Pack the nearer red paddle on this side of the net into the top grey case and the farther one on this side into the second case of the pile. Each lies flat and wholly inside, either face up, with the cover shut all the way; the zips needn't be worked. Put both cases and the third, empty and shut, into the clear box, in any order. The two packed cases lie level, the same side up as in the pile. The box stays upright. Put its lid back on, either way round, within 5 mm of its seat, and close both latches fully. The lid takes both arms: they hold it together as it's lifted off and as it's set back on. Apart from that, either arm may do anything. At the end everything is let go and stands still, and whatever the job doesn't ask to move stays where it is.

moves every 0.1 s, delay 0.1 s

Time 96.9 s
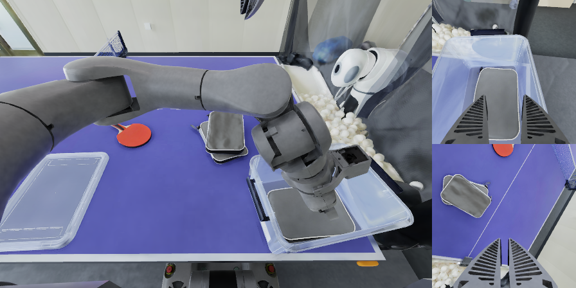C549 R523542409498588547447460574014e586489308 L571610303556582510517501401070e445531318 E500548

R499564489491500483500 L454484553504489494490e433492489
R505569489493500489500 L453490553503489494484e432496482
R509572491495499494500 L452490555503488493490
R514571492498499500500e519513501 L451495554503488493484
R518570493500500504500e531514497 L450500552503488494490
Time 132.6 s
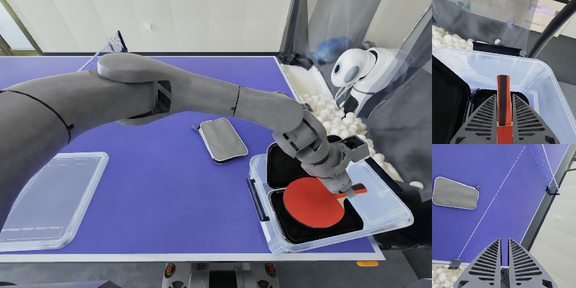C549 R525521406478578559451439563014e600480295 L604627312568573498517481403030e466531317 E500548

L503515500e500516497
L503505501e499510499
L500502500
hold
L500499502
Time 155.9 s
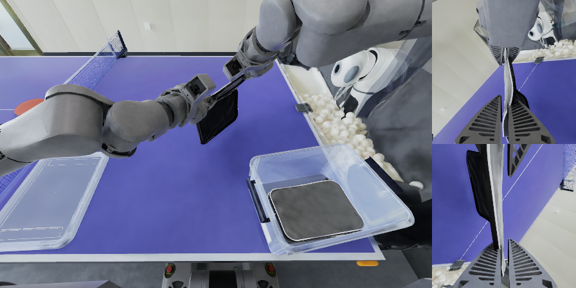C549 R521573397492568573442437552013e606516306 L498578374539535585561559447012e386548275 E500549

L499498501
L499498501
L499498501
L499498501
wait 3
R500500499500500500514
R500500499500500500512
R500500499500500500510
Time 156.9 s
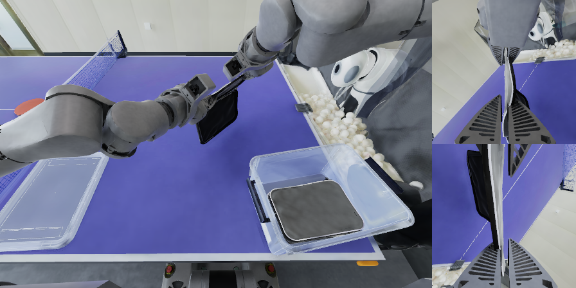C549 R521573397492568573442437552018e606516306 L498577375539535585562559448012e386548275 E500549

hold
hold
hold
R500500499500500500524
R500500500500500500524
R500499500500500500514
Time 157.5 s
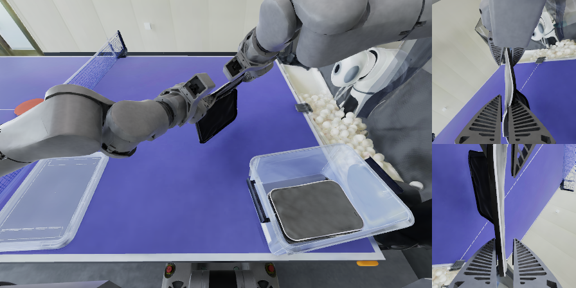C549 R521573397492568573442437552039e606516306 L498577375539534586562559448012e386548275 E500549

hold
hold
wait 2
R501486486
R503474472
R502459475500499501500
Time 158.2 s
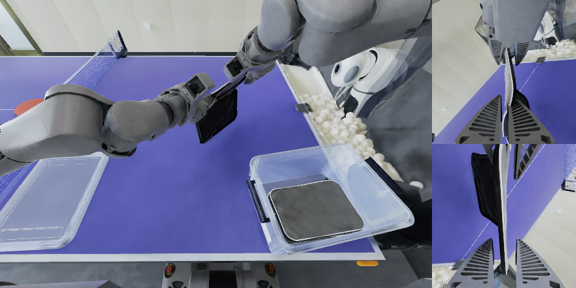C549 R522571393492569572441438552047e606514305 L498577375539534586562559448012e386548275 E500549

R502454483499499502500
R500447506496499503500e502469490 L509491492499503500490
R499443524494499503500e495467494 L518483485498507500490
R497431538496498504490 L528469477498510499490
R498436536495498504490 L534463473498512499490
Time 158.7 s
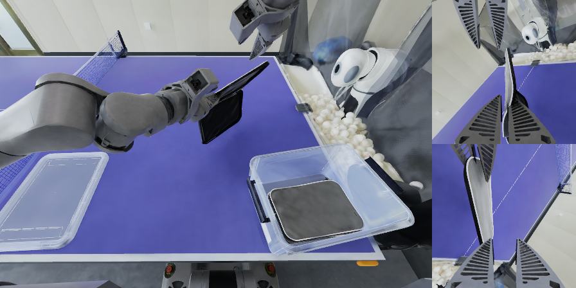C549 R523549394488574566443440557044e607502302 L503573371544537582559557443012e386545276 E500549

R500443536495498506483 L536457472498513498490e503477516
R501447536495498508490 L535456472498513498490e504472517
R504459530498499510484e490485500 L533451474498512498490
R505470523500500511490e500490495 L532451474497512498490
R504473514502500508495 L531452473497512497490
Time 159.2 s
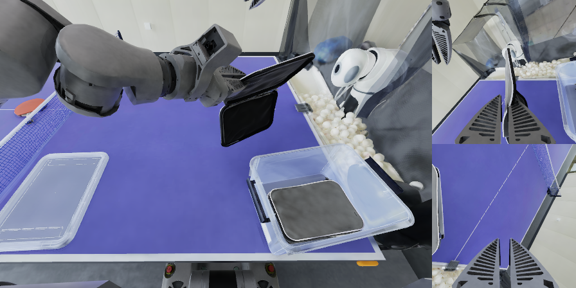C549 R524525410477577559450438561016e601495304 L521555356563541566546550426012e389535284 E500549

R502481508501500505500 L531453471496512497490e507464514
R499490503 L530457467495511497490e507460512
R498495501 L529453466495510496490
R497498499e499489494 L530463460494510496490
R497499499e500487493 L531471456493510496490
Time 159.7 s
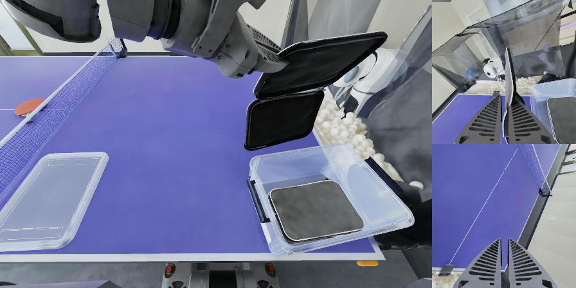C549 R525520413472575560455435561013e601494303 L537536338577543547532538413012e393521292 E500549

R498491500 L530483452493509496490
R498493500 L530490450493507496490e513484511
L530500448493506496490e515487513
L529503449494505497490
Re500490494 L524507455495505498490
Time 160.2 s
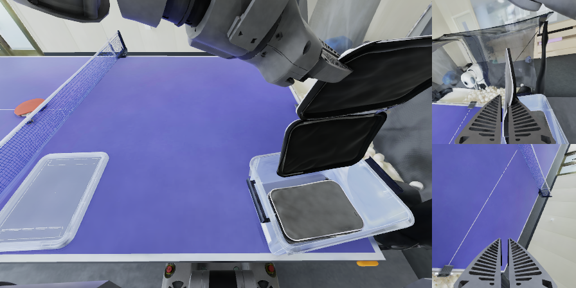C549 R525519413472575560454434560013e601491302 L552531314585543531523523405012e400514299 E500549

Re500488493 L521506462497504498490
R498493499 L514505473498503499490
L509503481499502499490
L503501491
L501501495e498495497
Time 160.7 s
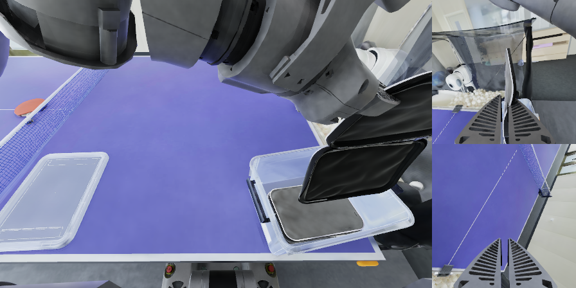C549 R524519413472575560454434560013e601489301 L559534301587542525519518403012e407512305 E500549

Le497495497
hold
hold
hold
hold
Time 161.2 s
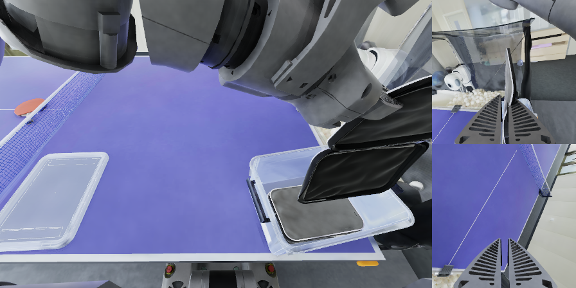C549 R525519413472575560454434560013e601488300 L560534300587543524518518403012e407512304 E500549

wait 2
L500507499499500500490
L500514498
L501532495496500500490
L501546493494500499490
L500557490493500499490
L500562489492500499490e496556494
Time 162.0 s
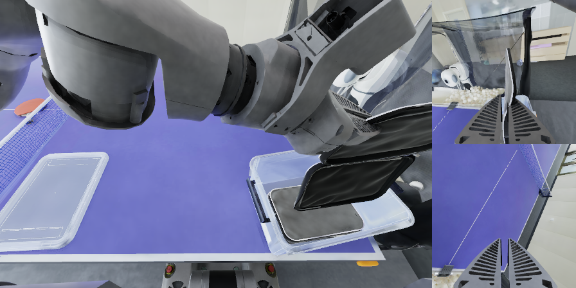C549 R525519413472575560454434560013e601488300 L560547300588542524519515403012e406522305 E500549

L500550491493500499490
L499537495495500500490
L497527510497500500490
L494523522497500501490
L491523535497499501490
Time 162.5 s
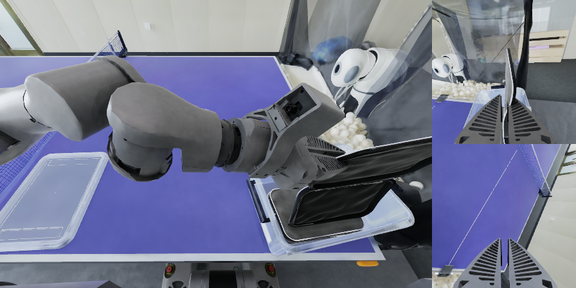C549 R525519413472575560454434560013e601488300 L560566300589542520519508402012e403540300 E500549

L490522539
L490528537497499501490
L491531534496499501490e492517484
L493535530496499500490e495520486
L493540525496499500490
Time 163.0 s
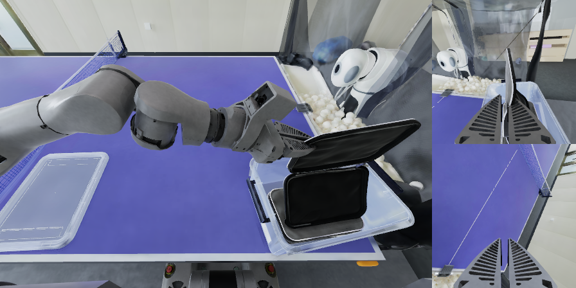C549 R525519413472575560454434560013e601488300 L556579320588542520519505402012e396546292 E500549

L495542519496500500490
L495542517
L497540512
L498537508497499500490
L499531503497499500490
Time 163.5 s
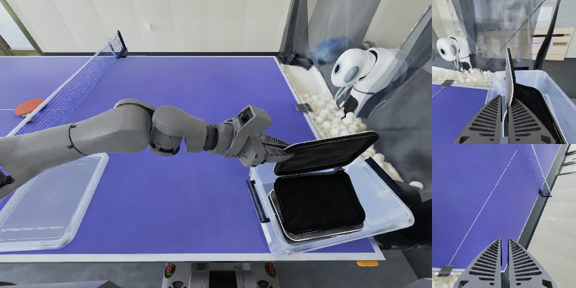C549 R525519413472575560454434560013e601488300 L554596328588543518519503402012e396553288 E500549

L500527501e503517492
L500521499e502515493
L500517498
L501509498
L501504499
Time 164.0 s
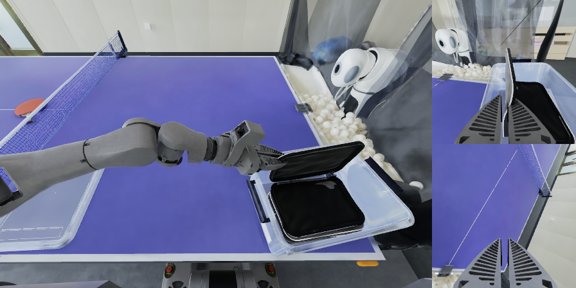C549 R525519413472575560454434560013e601488300 L554607329588543518520501402012e397558286 E500549

L500502499
L500502499
L500502499
L500502499
L500502498
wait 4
L500500500499500500514
L500500500499500500511
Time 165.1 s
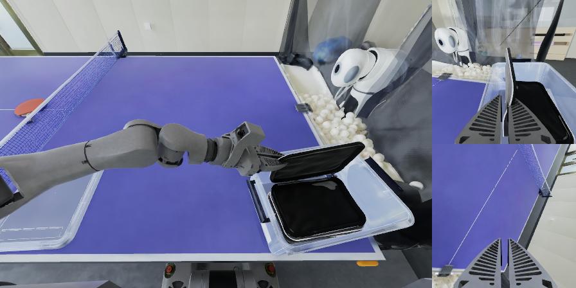C549 R524519413472575560454434560013e601488300 L554607328588543518520500402012e397559286 E500549

L500500500500500500510
hold
hold
hold
L501497500500500501520
L502494500499500503520
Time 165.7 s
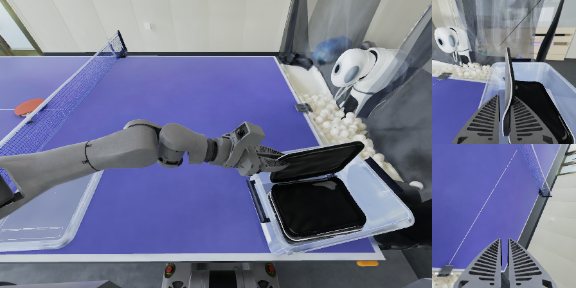C549 R524519413472575560454434560013e601488300 L554608328588544518520500402025e399558288 E500549

L511479499498501511513
L519466498497501519505
L524464493498502523505
L524472491498502524500
L524482486498503523500e581434551
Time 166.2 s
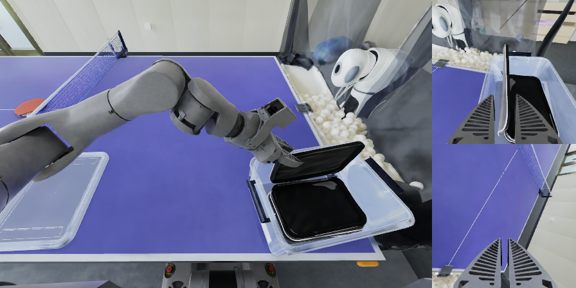C549 R524519413472575560454434560013e601488300 L559600326573567513521496402043e415550305 E500549

L524488482498503523500e580412539
L519494482502501515512e554433520
L517500479504499505512
L511516469501500500521
L509525467500500499516e509502500
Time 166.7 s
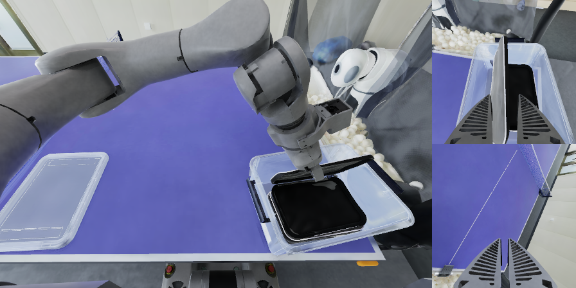C549 R525519413472575560454434560013e601488300 L568601315554584510520499402057e443528319 E500549

L507532471500500500523e509504500
L507529478501500499516
L506527482500500499513
L505526482499500499507e507508499
L505522485499500499507e508501500
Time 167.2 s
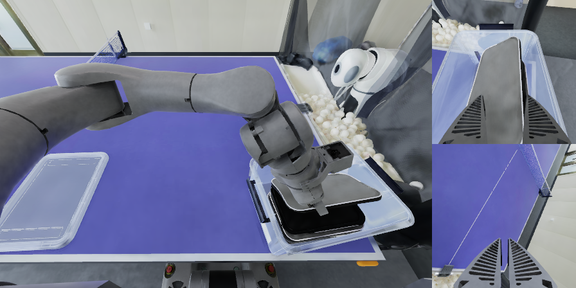C549 R525519413472575560454434560013e601488300 L570617302554584510519499402086e447534319 E500549

L505517487500500499505
L505511487
L505506485
L504491489e509482501
L502480492e507468503
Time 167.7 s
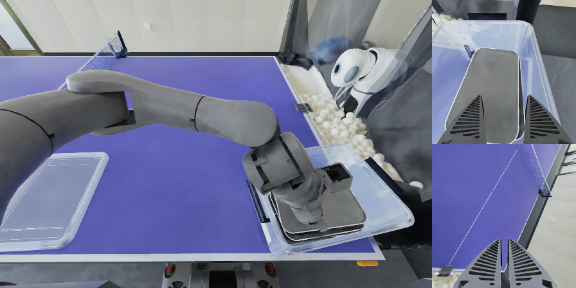C549 R525519413472575560454434560013e601488300 L572624296554584509519498402090e450535319 E500549

L502466502501499499492
L501462506501500500492
L501471506501500500493e501462499
L500483505e502465498
L501490503
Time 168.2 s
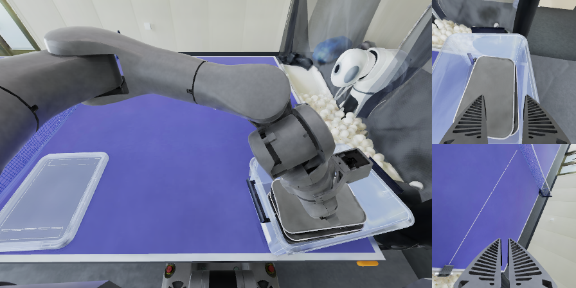C549 R525519413472575560454434560013e601488300 L572611295554584509519498402081e451521320 E500549

L501495501
hold
hold
hold
L493497500
L486494502
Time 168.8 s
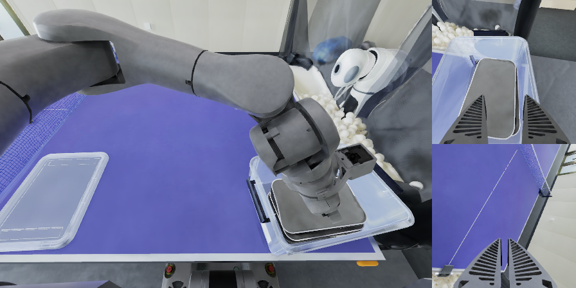C549 R525519413472575560454434560013e601488300 L572610296554584509519499402080e449516319 E500549

L469487507499499499500
L455482510e445477492
L442480515499499499495e430475483
L437476520499498499495
L433478525499497500495
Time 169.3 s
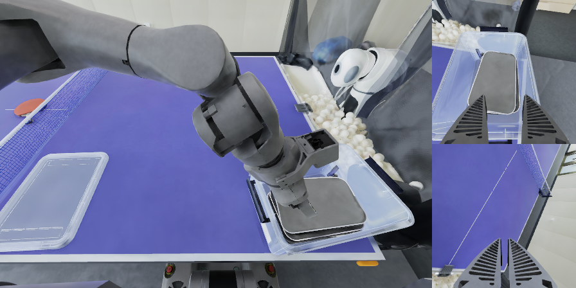C549 R525519413472575560454434560013e601488300 L553602298555583506519495402076e428510314 E500549

L432482527499496500500
L431486529500494500495e428503447
L431489531500493501500
L431497531499492502495
L431499533499491503500
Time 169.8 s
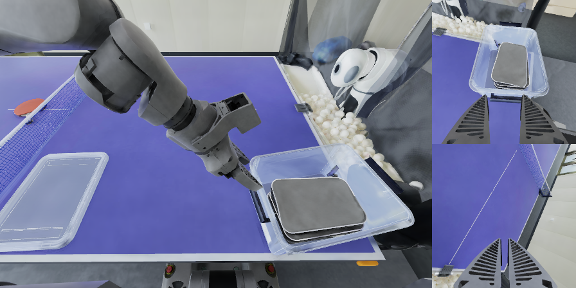C549 R524519413472575560454434560013e601488300 L521594309555583508525493403068e394508291 E500549

L432503534499490503495
L433506535499489504500
L434511535499487504495
L435514537500486504500
L438518535500485505494
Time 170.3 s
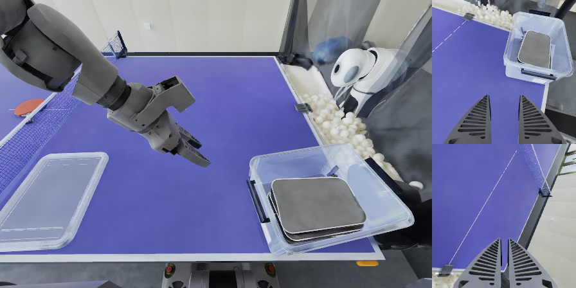C549 R524519413472575560454434560013e601488300 L489596326549586516541494409059e381509267 E500549

L440520533500484505500
L449521528501486505500
L457527516500488504500e498530485
L460536505498489503496e498532481
L454542505497487504500e498529481
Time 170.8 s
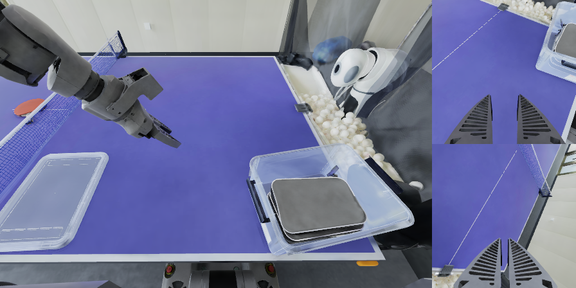C549 R524519413472575560454434560013e601488300 L467599343538588530559502419053e380515259 E500549

L439550510498482506493e498528480
L429556512498478508500e498527482
L421563510499474510494e498529480
L417567505499473511500e497537481
L418568493499473511500e496545476
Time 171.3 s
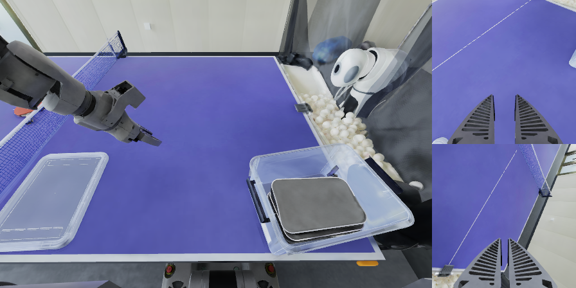C549 R524519413472575560454434560013e601488300 L444611353521588543577512437042e379525252 E500549

L426565482499475509500e497545473
L438558472500479507500
L441547472502480508500
L444541465502482507500e502527456
L444533464504483507500e503517452
